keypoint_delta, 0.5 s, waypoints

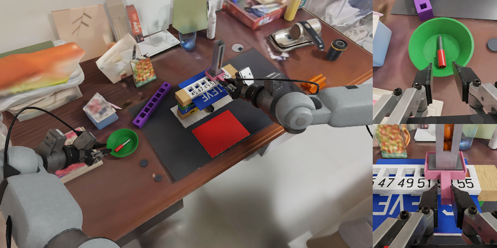R 124 655 572, -50 46 73, 82 -1 57, 18. L -275 736 351, 37 78 51, 74 8 -66, 24. Camera 814, -1 86 52, 100 1 0

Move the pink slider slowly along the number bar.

R484500489503500501496500496 L500500500503500497496500503
